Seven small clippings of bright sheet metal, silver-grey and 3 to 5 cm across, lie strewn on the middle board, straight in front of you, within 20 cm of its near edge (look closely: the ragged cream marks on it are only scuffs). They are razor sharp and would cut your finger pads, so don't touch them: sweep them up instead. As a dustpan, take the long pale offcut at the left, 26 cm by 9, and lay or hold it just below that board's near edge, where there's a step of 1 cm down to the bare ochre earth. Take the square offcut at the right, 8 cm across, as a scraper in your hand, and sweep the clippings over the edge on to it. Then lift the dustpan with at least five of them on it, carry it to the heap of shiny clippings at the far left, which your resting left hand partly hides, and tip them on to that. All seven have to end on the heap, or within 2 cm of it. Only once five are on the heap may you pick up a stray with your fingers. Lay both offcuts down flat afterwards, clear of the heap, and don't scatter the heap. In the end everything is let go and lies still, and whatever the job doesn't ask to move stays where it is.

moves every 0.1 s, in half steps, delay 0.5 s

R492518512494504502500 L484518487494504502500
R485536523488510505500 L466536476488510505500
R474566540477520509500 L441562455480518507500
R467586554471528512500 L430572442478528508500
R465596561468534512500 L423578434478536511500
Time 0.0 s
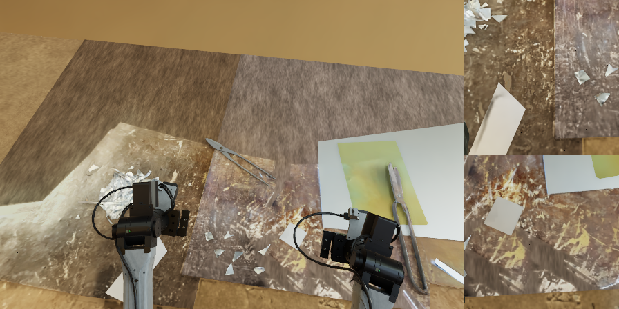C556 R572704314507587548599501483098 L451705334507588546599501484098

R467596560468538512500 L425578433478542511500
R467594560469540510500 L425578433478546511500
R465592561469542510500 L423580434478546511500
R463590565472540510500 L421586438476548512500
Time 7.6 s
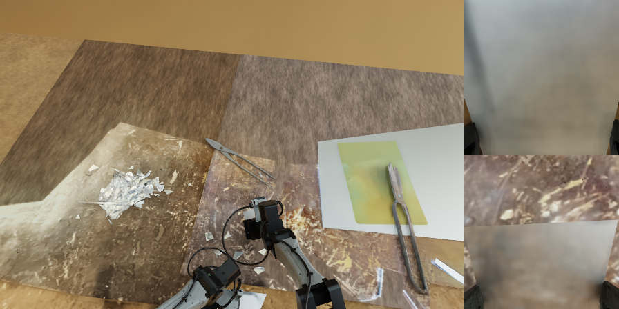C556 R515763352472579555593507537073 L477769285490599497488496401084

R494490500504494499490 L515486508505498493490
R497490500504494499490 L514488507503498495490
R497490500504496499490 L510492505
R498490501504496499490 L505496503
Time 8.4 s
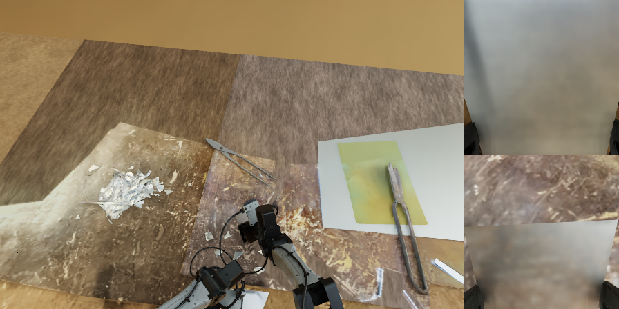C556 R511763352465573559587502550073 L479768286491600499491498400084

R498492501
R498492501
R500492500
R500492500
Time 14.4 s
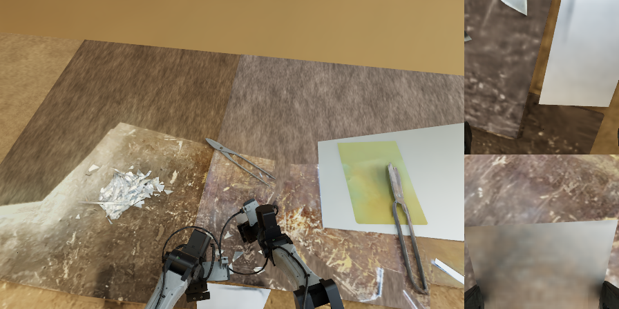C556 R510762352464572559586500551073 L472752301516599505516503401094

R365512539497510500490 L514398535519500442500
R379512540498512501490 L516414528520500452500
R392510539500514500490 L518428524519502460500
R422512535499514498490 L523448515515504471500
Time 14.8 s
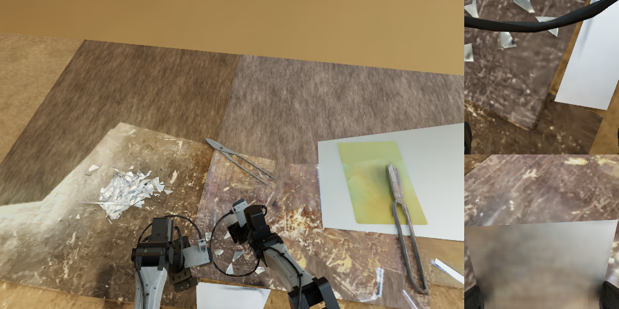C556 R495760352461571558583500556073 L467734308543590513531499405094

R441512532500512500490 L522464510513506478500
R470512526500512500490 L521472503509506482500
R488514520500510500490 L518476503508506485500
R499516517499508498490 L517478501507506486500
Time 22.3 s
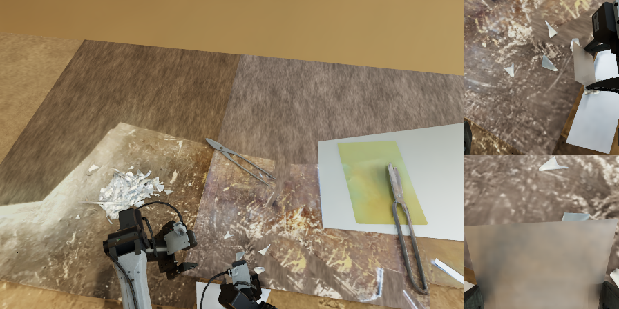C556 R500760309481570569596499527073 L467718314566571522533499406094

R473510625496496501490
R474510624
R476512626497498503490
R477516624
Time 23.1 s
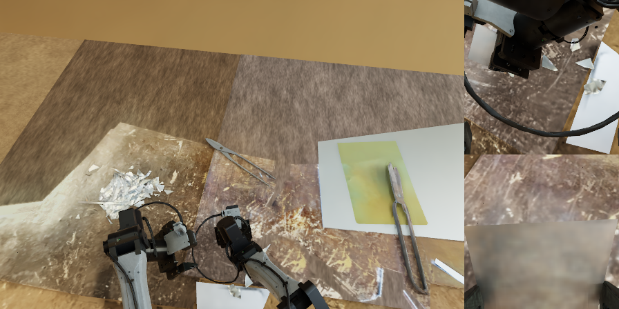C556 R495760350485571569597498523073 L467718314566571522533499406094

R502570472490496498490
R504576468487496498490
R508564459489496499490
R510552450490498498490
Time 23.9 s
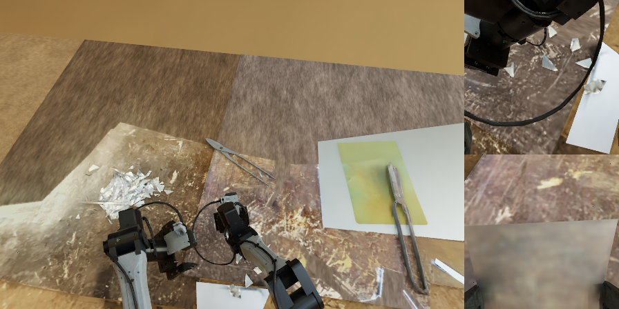C556 R494766362485569571598499522073 L467718314566571522533499406094

R509520437493498501490
R511520436
R511518436
R509518437
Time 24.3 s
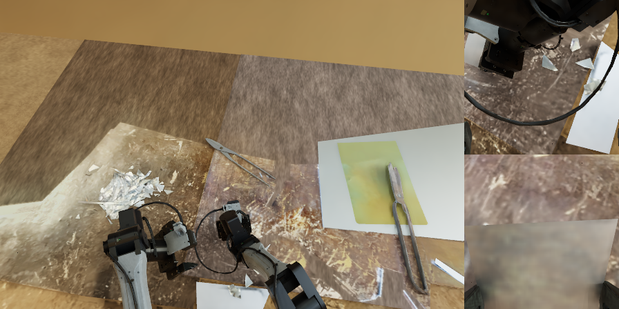C556 R496769354485570570597498522073 L467718314566571522533499406094

R511518438
R512518440
R512518440
R512518440
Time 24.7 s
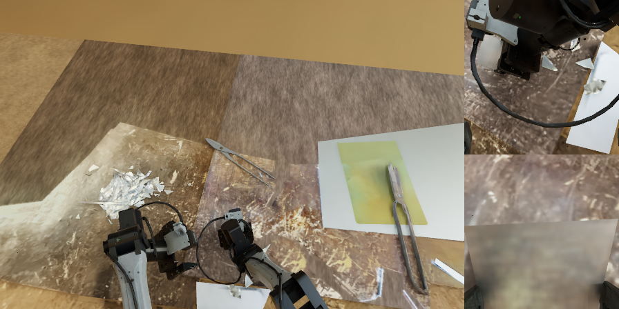C556 R498769347485571569597499523073 L467718314566571522533499406094

R511518438
R514518439
R514518439
R515518440
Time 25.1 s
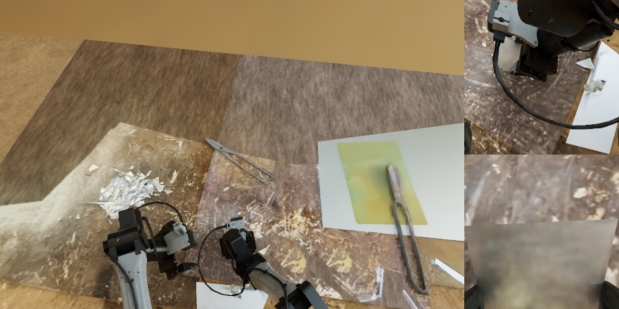C556 R499770339484571569597499524073 L467718314566571522533499406094

R515516440
R516516439
R518516440
R516516442
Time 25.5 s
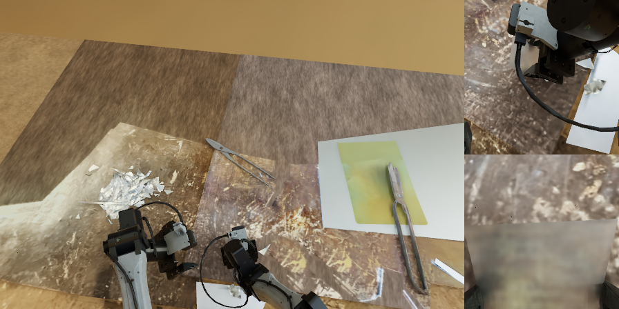C556 R501770331484571569597499524073 L467718314566571522533499406094

R517516443
R517516443
R521516438
R521516435
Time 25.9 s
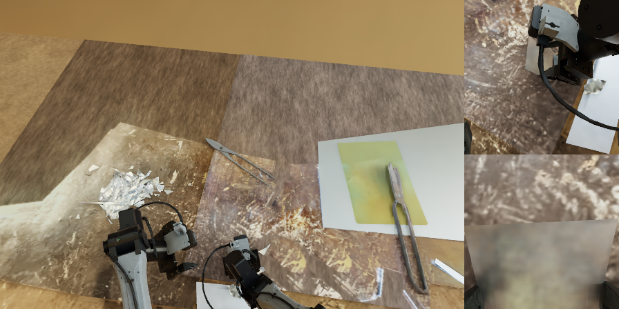C556 R502769323483571569597499525073 L467718314566571522533499406094

R524510427
R525506421
R526502420498506501490
R526498423500508503490
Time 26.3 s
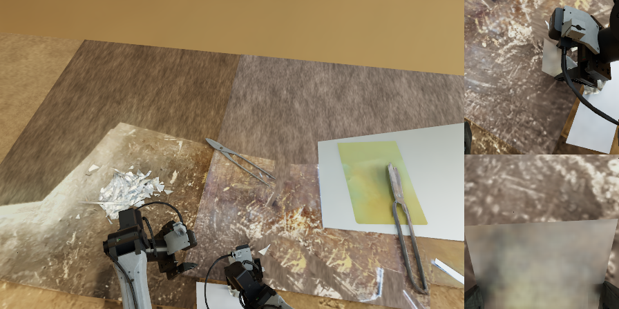C556 R504770315483571568597499525073 L467718314566571522533499406094

R524486445501510504490
R518472466501510504490
R512464487501510504490
R498452501502508506490
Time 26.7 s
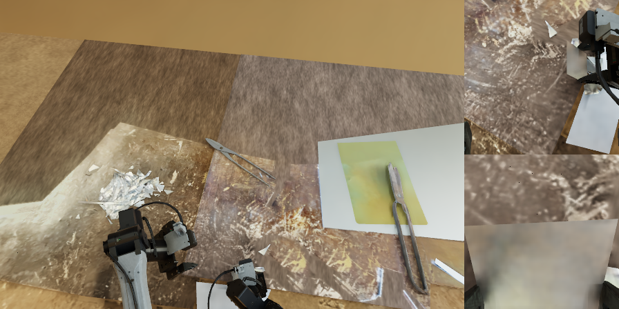C556 R506769303483572567596498527073 L467718314566571522533499406094

R490460506505506509490
R491478505504504507490
R496494501
R497498500
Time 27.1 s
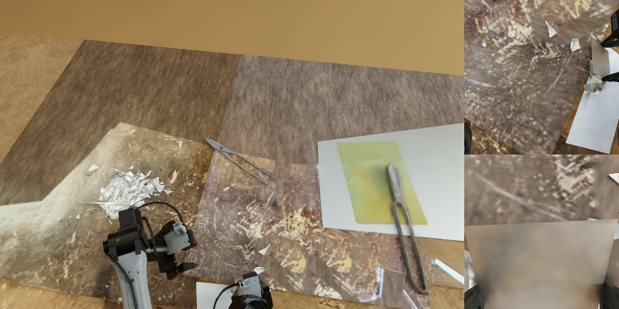C556 R511766294486573566597496526073 L467718314566571522533499406094

R497498500
hold
hold
hold
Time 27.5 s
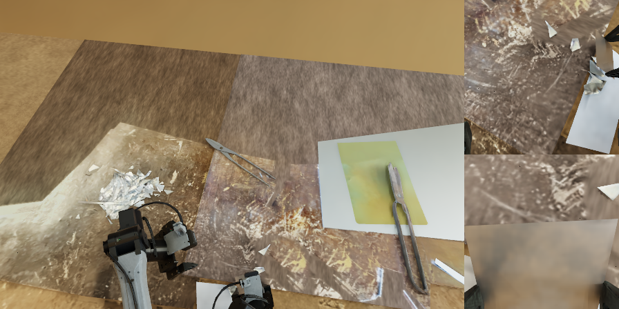C556 R510761295485572568597498524073 L467718314566571522533499406094

hold
hold
R521498543500512500490
R543498587500526500490
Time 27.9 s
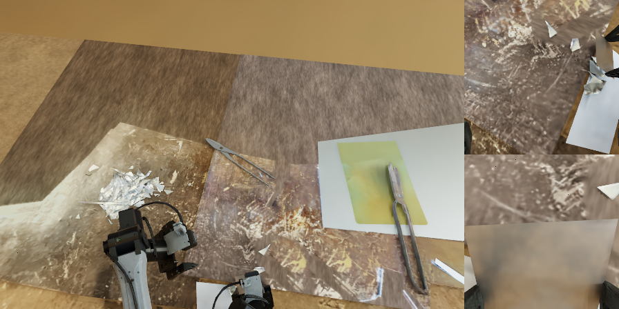C556 R510761295485571568597498523073 L467718314566571522533499406094

R560502617497534497490
R563510617495530494490
R559512615493528495490
R559512615493526495490
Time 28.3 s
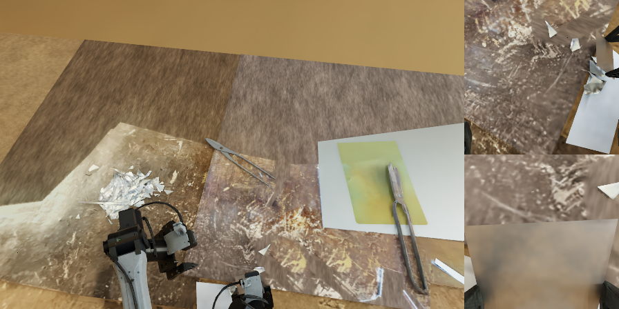C556 R510760297485571569598500521073 L467718314566571522533499406094

R558512618493528498490
R560512620494530500490
R560512620494532500490
R563510620497532500490
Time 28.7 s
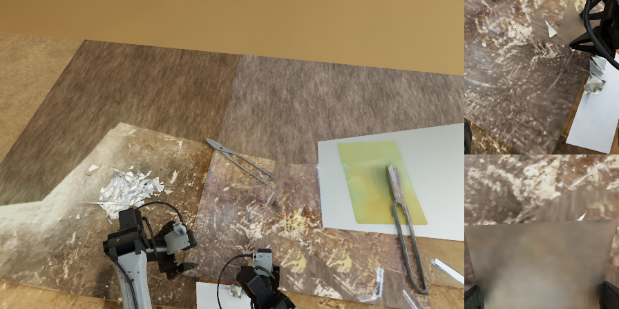C556 R520759316502570572600501497073 L467718314566571522533499406094

R542530574497522500490
R523552527497512500490
R510558494496504501490
R509558479494502500490
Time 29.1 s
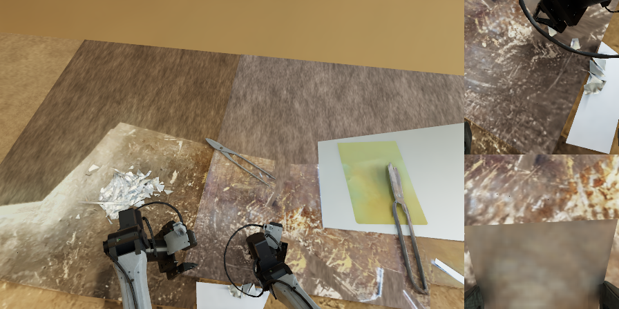C556 R531760339519571568597499474073 L467718314566571522533499406094

R510564468490502498490
R508566467489502496490
R502556456489502496490
R495544444490500498490
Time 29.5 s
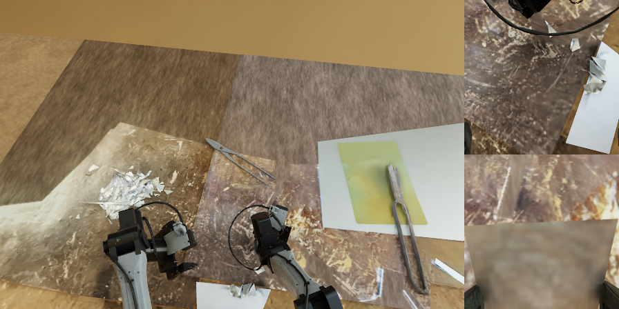C556 R535762350524570568594501466073 L467718314566571522533499406094

R492532438493500498490
R494520440
R492516438
R494516437
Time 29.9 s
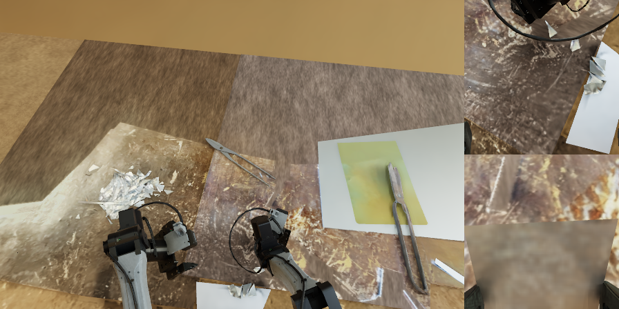C556 R535767348525570567594501465073 L467718314566571522533499406094

R495516436494502500490
R497516437
R498516439
R498516439
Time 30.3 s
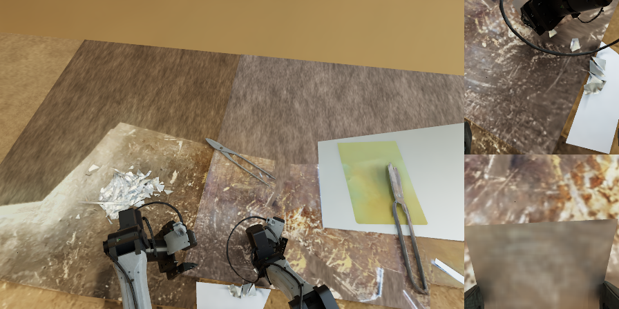C556 R532769341524570567594500466073 L467718314566571522533499406094

R498514439
R498514439
R499516440
R500514442
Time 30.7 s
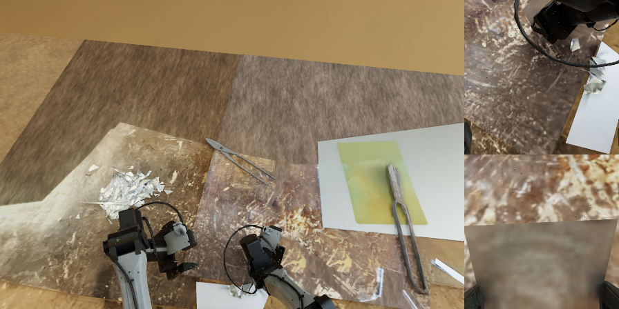C556 R528770333524571566594500466073 L467718314566571522533499406094

R500514442
R500514442
R502514443
R505514444499506498490
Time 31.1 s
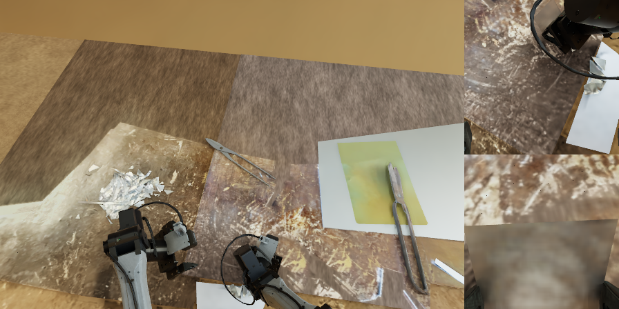C556 R525770325524571566594500467073 L467718314566571522533499406094

R502514438499506498490
R500514435500506497490
R499510430500506500490
R497506429500506500490
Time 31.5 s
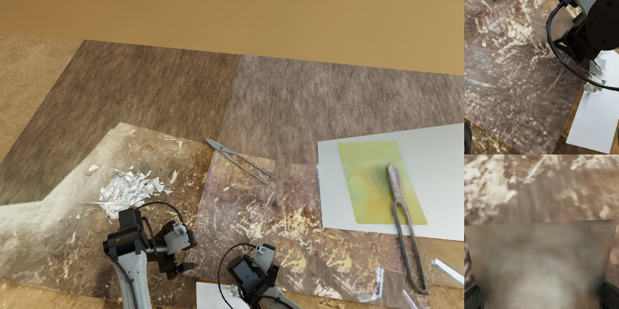C556 R522770317523571566594500467073 L467718314566571522533499406094

R496500430501508502490
R491494434503508503490
R491478452504510507490
R489460475506510510490
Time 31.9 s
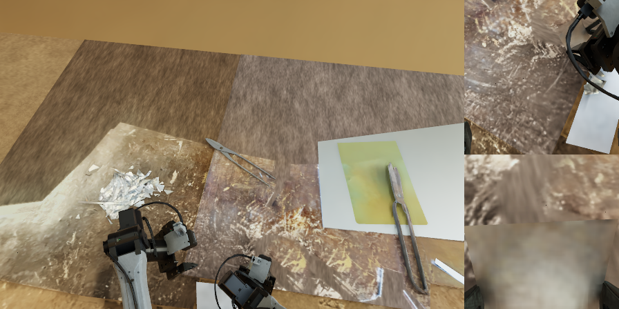C556 R519770308524571566595498468073 L467718314566571522533499406094

R495452494508510509490
R498450501506506508490
R533466545489510512490
R566482583473514518490
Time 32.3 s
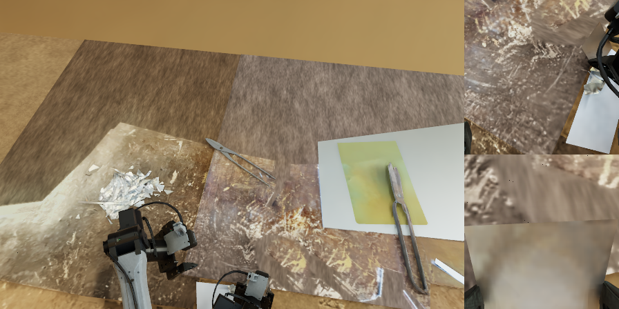C556 R518769297526572565595494469073 L467718314566571522533499406094

R589494605457512518490
R584504599446498517490
R567512588446488520490
R550518578448484523490
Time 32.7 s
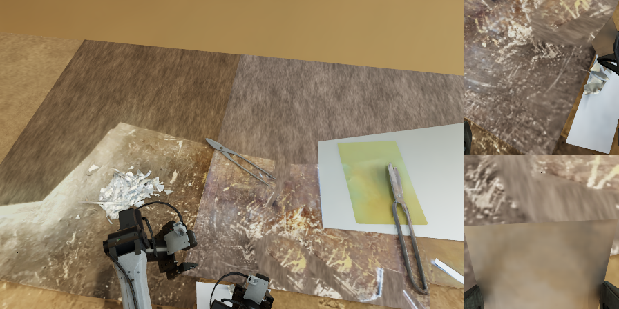C556 R517761297526572564593500463073 L467718314566571522533499406094

R531522555457482521490
R519518541466484518490
R503516519478486514490
R497514505488488510490
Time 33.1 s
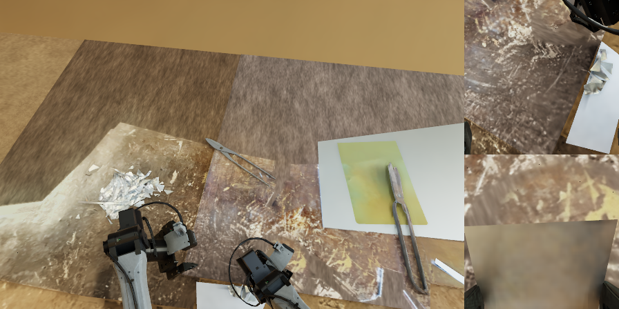C556 R535757317527585545583503445073 L467718314566571522533499406094

R495514494491490508490
R499514493491494505490
R500512494493496504490
R502512496493496504490
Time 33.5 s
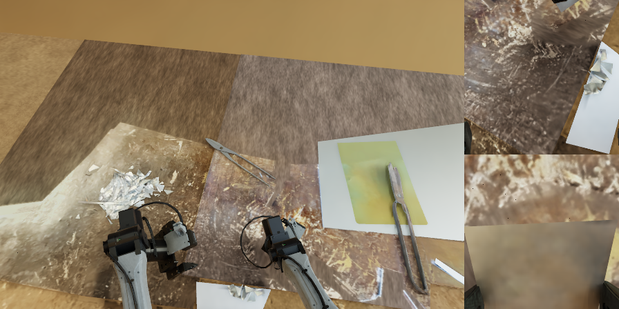C556 R541758326519593530585500447073 L467718314566571522533499406094

R502510496494498502490
R500508497
R499504498
hold
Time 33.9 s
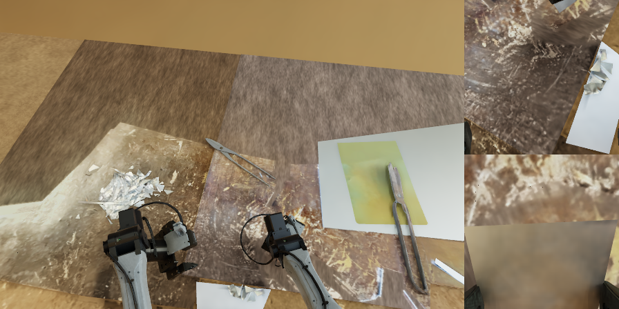C556 R540758326516594529586501449073 L467718314566571522533499406094

hold
hold
hold
R509502511496502501490 L504522486498508507500
